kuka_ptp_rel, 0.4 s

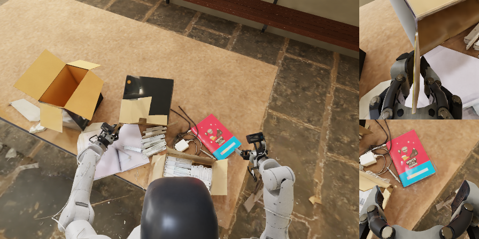R joints -78 -52 111 -124 -39 -4 79, 458 -350 254, 78 20 -60, 24 -97 -1, 121. L joints 52 -56 -65 -49 75 -29 17, 635 339 89, 87 -45 -22, -50 -83 -26, 3. Camera 70 -4 1225, 48 -1 -88, 0 -100 2

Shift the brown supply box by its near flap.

L: PTP_REL {A1 -13.29, A2 -3.40, A3 -5.00, A4 2.10, A5 -17.83, A6 -5.87, A7 -40.79}
L: GRIP(0.0)
